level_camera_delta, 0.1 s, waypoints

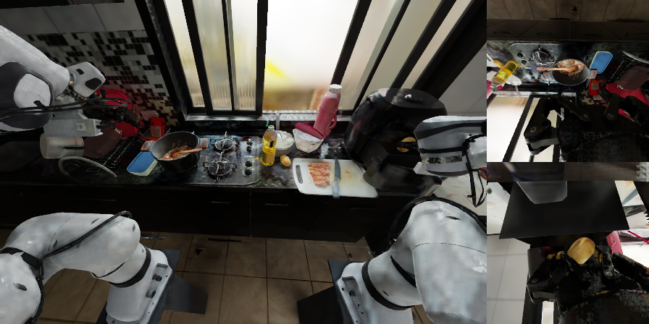R 725 506 576, 13 60 79, -99 0 17, 60. L -420 304 488, 5 86 51, -100 3 4, 87. Camera 717, -3 71 70, 100 4 0

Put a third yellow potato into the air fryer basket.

R497498498500500500516 L500500500500500500501
